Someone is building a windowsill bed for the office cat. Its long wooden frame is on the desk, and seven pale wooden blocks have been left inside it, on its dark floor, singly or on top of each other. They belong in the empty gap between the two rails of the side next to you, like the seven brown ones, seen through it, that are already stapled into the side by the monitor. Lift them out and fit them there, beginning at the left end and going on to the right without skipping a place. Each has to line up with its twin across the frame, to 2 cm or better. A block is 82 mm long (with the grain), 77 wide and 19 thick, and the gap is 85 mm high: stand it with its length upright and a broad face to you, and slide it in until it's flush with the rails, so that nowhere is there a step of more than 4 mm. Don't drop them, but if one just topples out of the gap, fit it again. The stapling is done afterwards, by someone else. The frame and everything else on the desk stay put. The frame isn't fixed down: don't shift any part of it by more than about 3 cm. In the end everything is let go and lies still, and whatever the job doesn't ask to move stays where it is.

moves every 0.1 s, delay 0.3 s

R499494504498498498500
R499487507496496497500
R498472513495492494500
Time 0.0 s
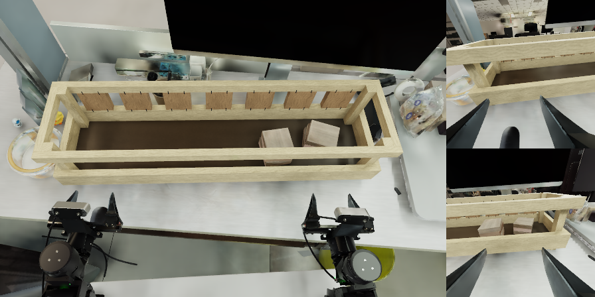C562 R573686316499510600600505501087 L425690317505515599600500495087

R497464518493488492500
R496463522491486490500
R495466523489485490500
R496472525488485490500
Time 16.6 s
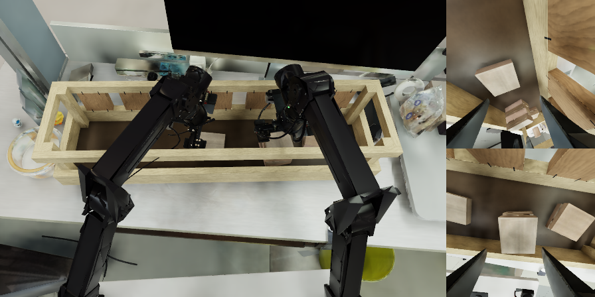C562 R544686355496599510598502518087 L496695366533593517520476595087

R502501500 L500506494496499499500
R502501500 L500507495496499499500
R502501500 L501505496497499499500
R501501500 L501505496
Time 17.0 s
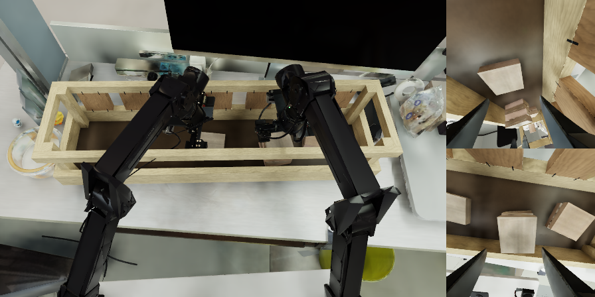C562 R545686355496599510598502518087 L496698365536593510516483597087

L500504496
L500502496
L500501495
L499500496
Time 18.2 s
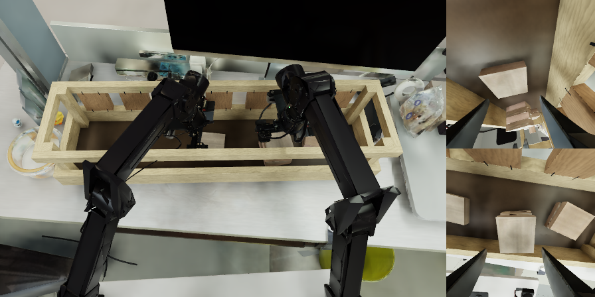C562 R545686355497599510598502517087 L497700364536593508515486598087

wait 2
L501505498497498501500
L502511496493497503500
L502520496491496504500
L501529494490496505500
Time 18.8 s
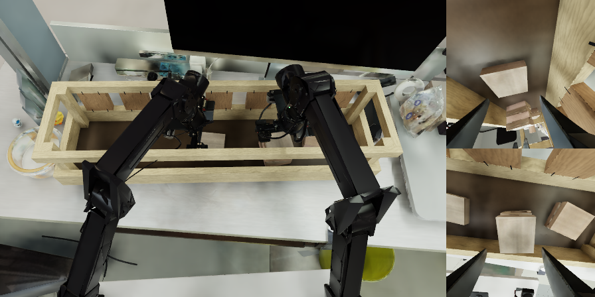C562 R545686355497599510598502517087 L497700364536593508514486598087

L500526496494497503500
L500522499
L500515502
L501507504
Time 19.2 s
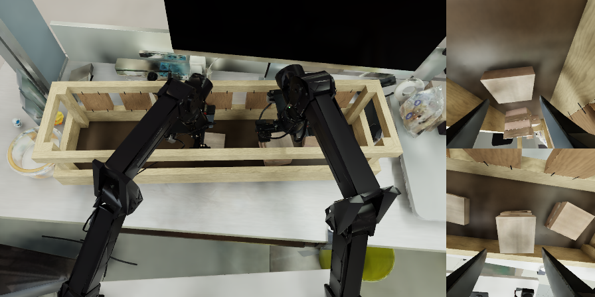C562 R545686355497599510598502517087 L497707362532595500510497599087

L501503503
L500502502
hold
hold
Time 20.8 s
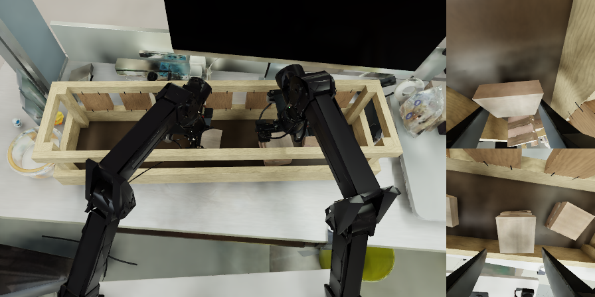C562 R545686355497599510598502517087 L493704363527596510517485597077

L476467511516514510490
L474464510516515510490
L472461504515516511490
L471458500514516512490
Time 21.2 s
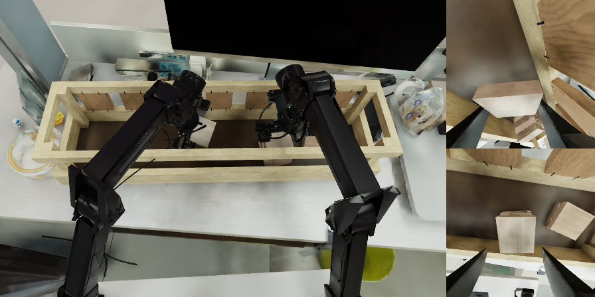C562 R545686355497599510598502517087 L487694367521594526534468588077

L469456492512515514490
L467456485511515515490
L466459476510515515490
L465462471510515515490
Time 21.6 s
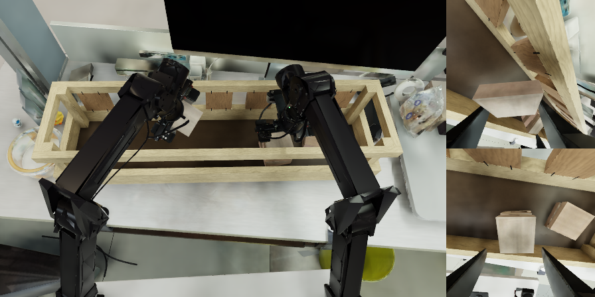C562 R545686355497599510598502517087 L477678368516590540553458574077

L470472472509513514490
L474480475508510512490
L477485478508509511490
L485489488506506507490
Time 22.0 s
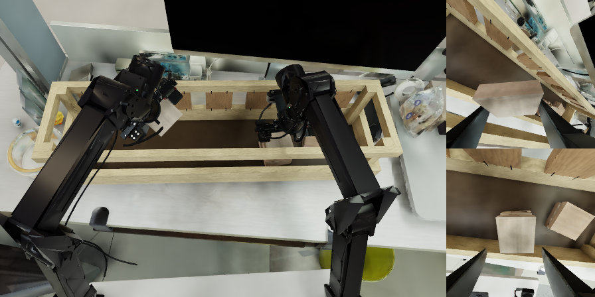C562 R545686355497599510598502517087 L464662358509587549571460557077

L485492487507506507490
L481496481508507509490
L476492476510508510490
L485492488508505507490
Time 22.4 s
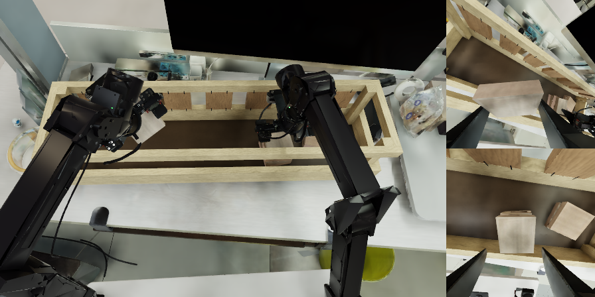C562 R545686355497599510598502517087 L457656349506583555581464547077

L485500489507505507490
L481507484508506509490
L477506478510507510490
L477508482512508510490
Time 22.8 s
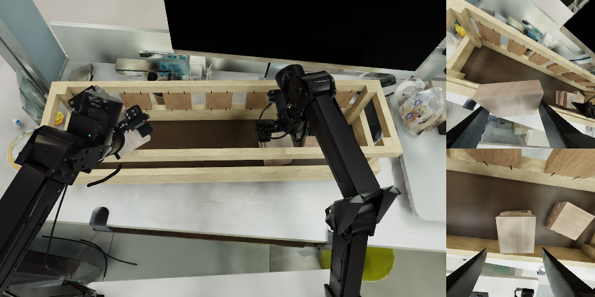C562 R545686355497599510598502517087 L449655339503578562587468536077

L477515485511508510490
L477517486511507511490
L487509494508505507490
L487512498508505507490
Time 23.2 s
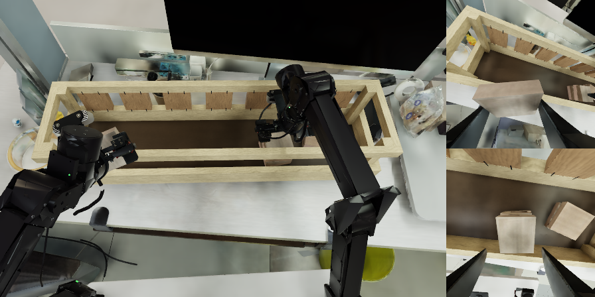C562 R545686355497599510598502517087 L440659330501572569593473527077

L483520497509506507490
L480525493510507509490
L489513499508506506490
L488513503509506507490
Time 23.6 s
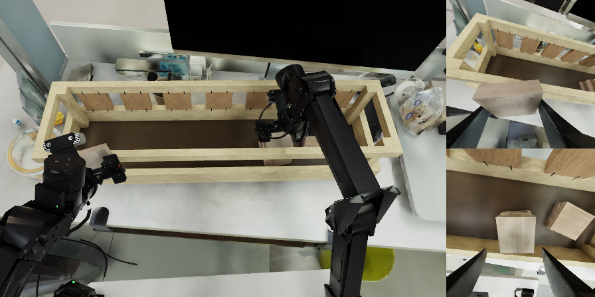C562 R545686355497599510598502517087 L433666324499566575596480519077

L484520505510506508490
L482525504510506509490
L489514506509506506490
L491508508508506505490
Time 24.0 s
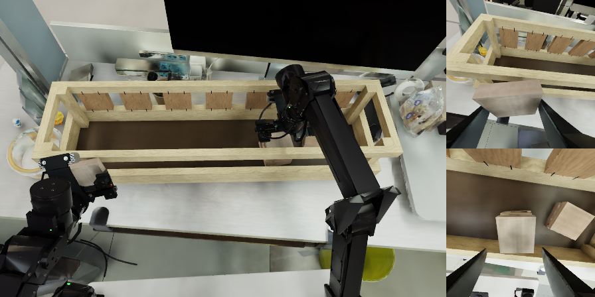C562 R545686355497599510598502517087 L426675322498559581598486512077

L491508509508505505490
L492510509506504505490
L494506508506504505490
L495503508506503504490
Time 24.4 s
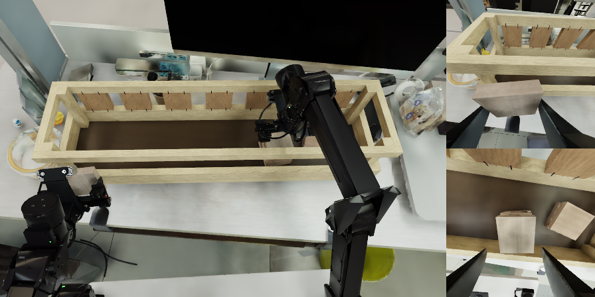C562 R545686355497599510598502517087 L420683322498552585599492507077

L496501507505503503490
L497499507504503502490
L497500506504502502490
L497502506504502503490
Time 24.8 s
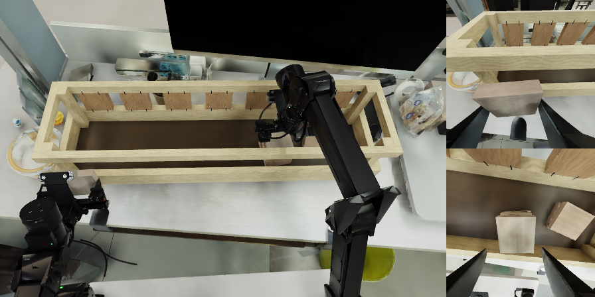C562 R545686355497599510598502517087 L418687323498548587600496504077

L497502507504502503490
L497501507503502502490
L498498505503502502490
L500497504503502501490
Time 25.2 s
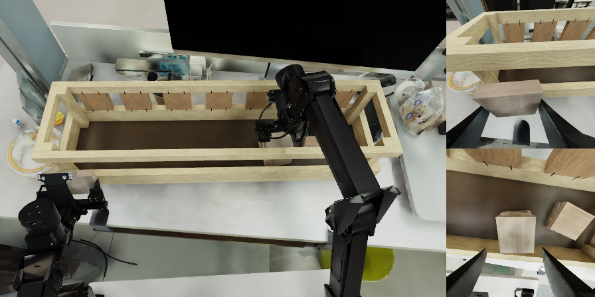C562 R545686355497599510598502517087 L416689324498546589600498503077

L501497504502502501490
L501496503
L500496503
L500496503
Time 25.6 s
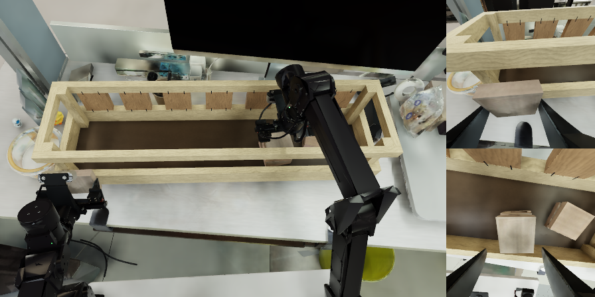C562 R545686355497599510598502517087 L415690325499546589600498502077

L500496503
L500497502
L500498501
hold
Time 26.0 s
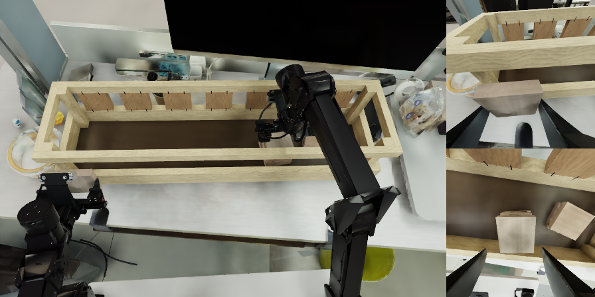C562 R545686355497599510598502517087 L415690325500545589600499501077

hold
hold
hold
L500500503
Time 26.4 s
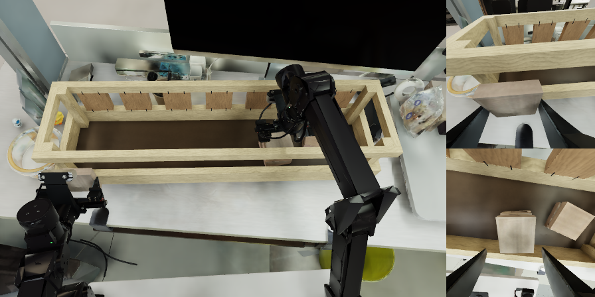C562 R545686355497599510598502517087 L416689326500544590600499501077

L500499506500499500490
L501499508
L499499508
L498499508
L498499505
L499499504
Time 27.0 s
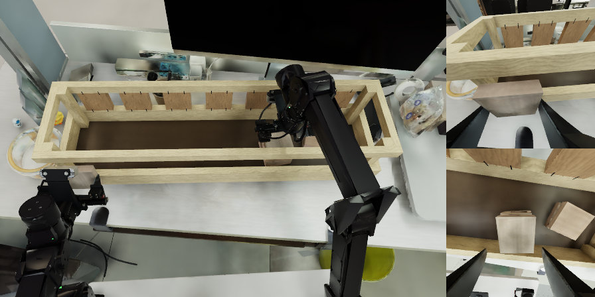C562 R545686355497599510598502517087 L416689328500545589600500500077

L499500505
L499496504
L499493503
L499495501
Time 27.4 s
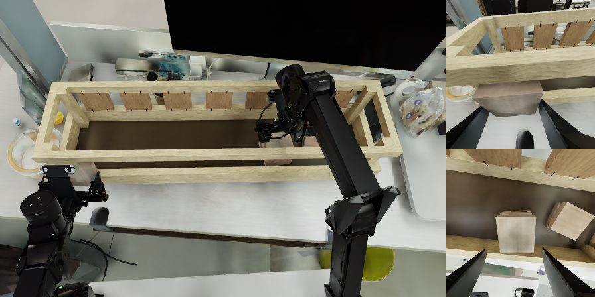C562 R545686355497599510598502517087 L416689330500545589600500501077

L499498503
L498498506
L498498505
L499498506504499500490
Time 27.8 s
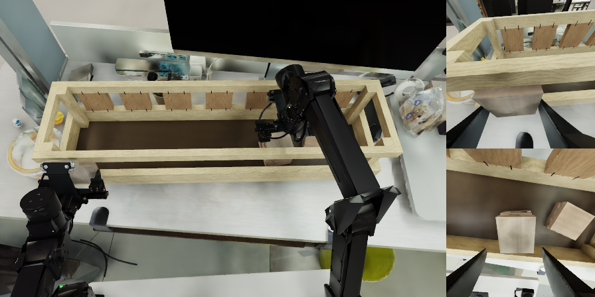C562 R545686355497599510598502517087 L416688331500545589600500501077

L499499507508499500490
L498499506508498500490
L499499506508499500490
L499501506509499501490
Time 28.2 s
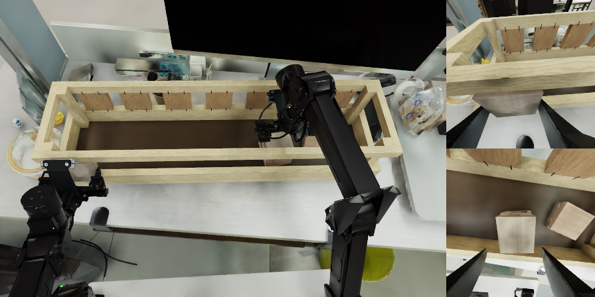C562 R545686355497599510598502517087 L416688333500543590600500501077

L499502504507499500490
L499502502504499500490
L499502500
L499502499
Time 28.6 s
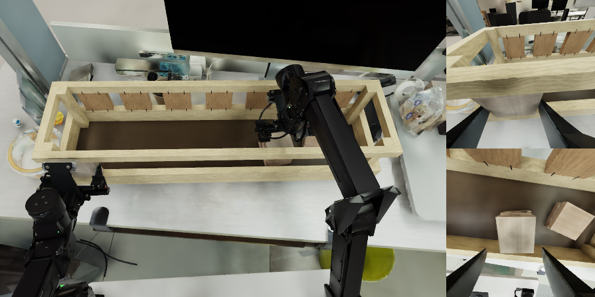C562 R545686355497599510598502517087 L415689335499534594600500501077

L500502499
L500503499
L499503499
L499502499
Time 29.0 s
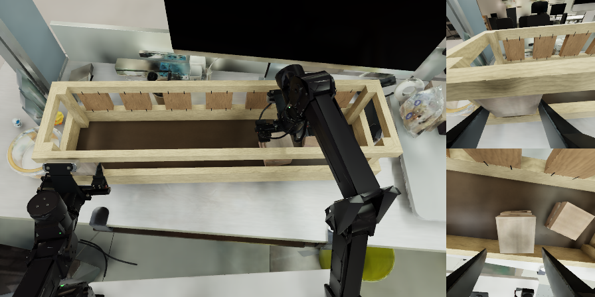C562 R545686355497599510598502517087 L415689336499532595600501501077

L500502499
L500502499
hold
hold
hold
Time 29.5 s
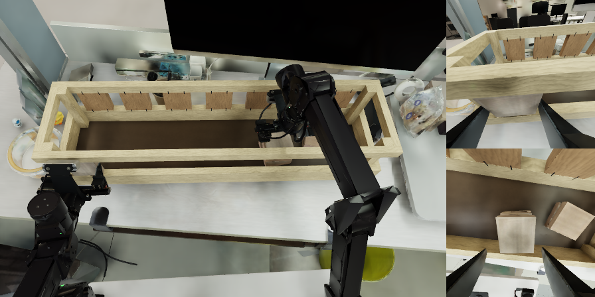C562 R545686355497599510598502517087 L415689336499531595600500501077

R501506502496501499500 L500501499499500500514
R501513503493501498500 L500501499499500500510
R501522500491501498500 L500500495499500500509
R501524497492500497500 L501498490
R500521498496500499500 L501497486
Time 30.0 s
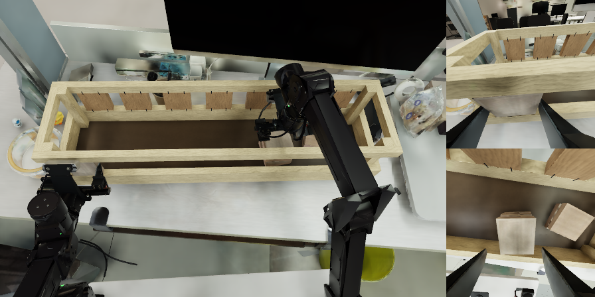C562 R545687356497600508599501517087 L415689335499532595600500502081

R501519499 L501499485
R500512501 L498498482499499499500
R499503502 L495497478499497499500
R500499502 L483495480500495500500
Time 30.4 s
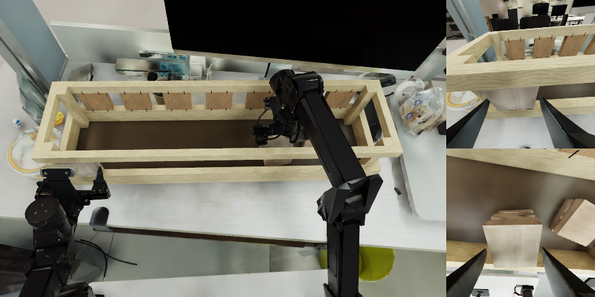C562 R545698355500600498599500517087 L415687331498531595600500502086

L472496484500493500500
R500498500 L473496488500494500500
R500498499 L474492490501495500500
R500498499 L470489490502495501500
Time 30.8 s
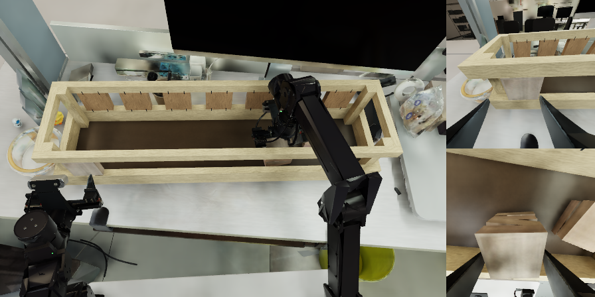C562 R545699356500600499599500517087 L410685325491529595600500509086

R500498500 L468489489502494501500
R500498500500500500460 L469488489502494501500
R500499500500500500460 L469486489502494502500
R500499500500500500460 L480489493502496502500
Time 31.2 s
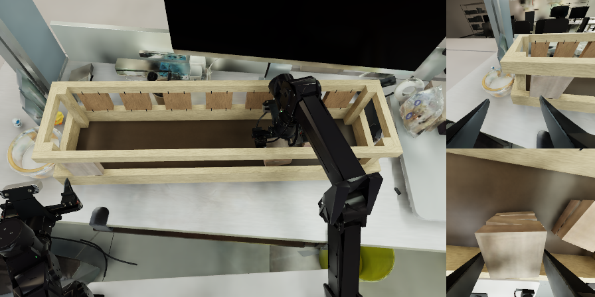C562 R545699356500600499599500517087 L397683320481529594598499520086

R500500499500500500460 L486491495502498502500
R500499499500500500460 L486492495502498502500
R498490500 L490493497
R496481501502500500490 L498494500
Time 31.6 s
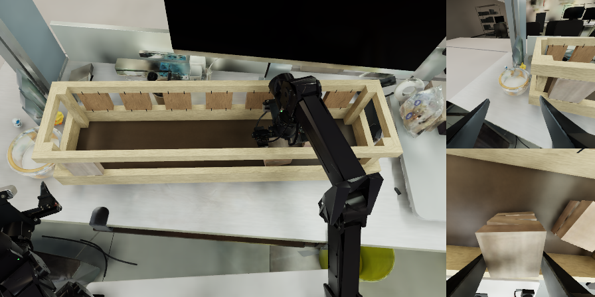C562 R545699356500600500599500517077 L387680316472528592596499529086

R488475502506502501490 L501495502
R481475501508503501490 L501495501
R480474502509503501490 L501495501
R480472501511504501490 L501495501
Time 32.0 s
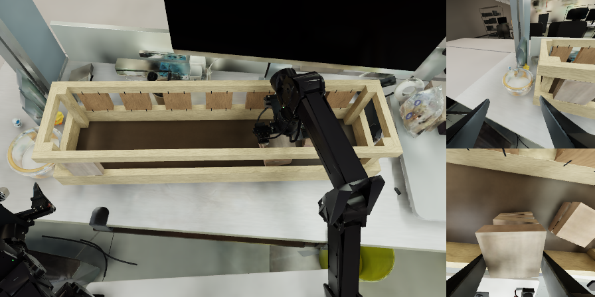C562 R544693357499600503599501516077 L384679315470527591595499532086

R479472500511504501490 L501498501
R476470501513504502490
R481478501510503502490
R481479500510503501490
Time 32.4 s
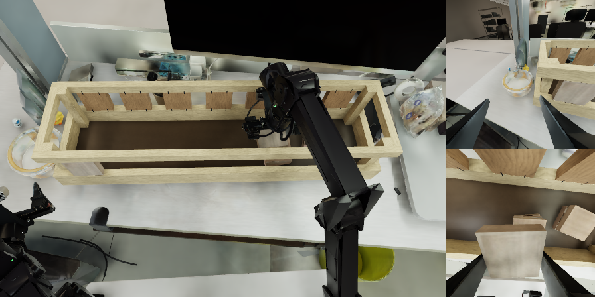C562 R536684356497599514599501513077 L384678315470526592595500531086

R479477499512504501490
R474472497514504501490
R479478498511503502490
R480482497511503501490
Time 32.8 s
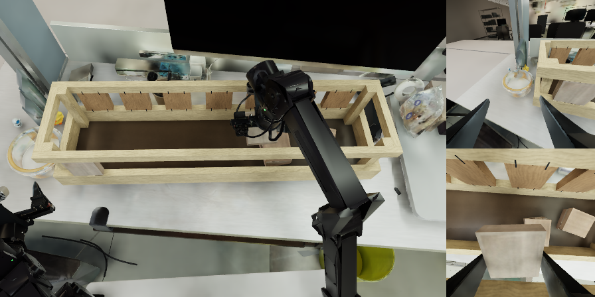C562 R527674355496596528599501510077 L384678315470526592595500531086

R477481494513503501490
R471476491515503501490
R477482495511503501490
R480487494511504501490
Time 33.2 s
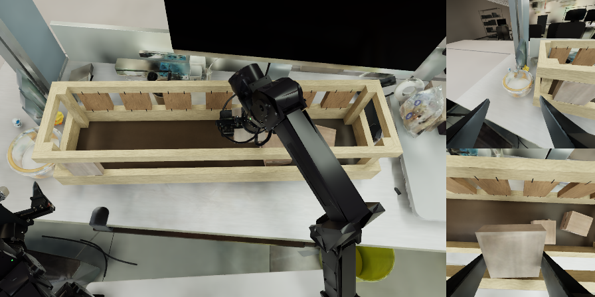C562 R519668353495592538600501509077 L384678315470525592595500531086

R477488490513504501490
R469486486515503501490
R476487491513502502490
R479493492513503501490
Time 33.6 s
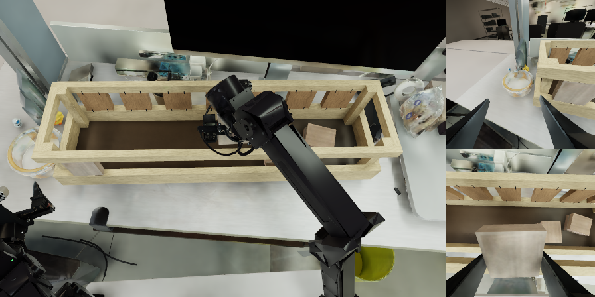C562 R509662347496586552600500507077 L384678315470525592595500531086

R477496489514504501490
R469496483515503501490
R476495489512502502490
R479499491513503502490
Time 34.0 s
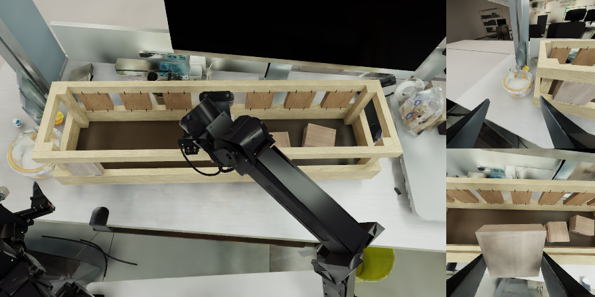C562 R500660342496579561600500507077 L384678315470525592595500531086

R477502490514504502490
R469505485516503502490
R477503491512503502490
R478508494512503502490
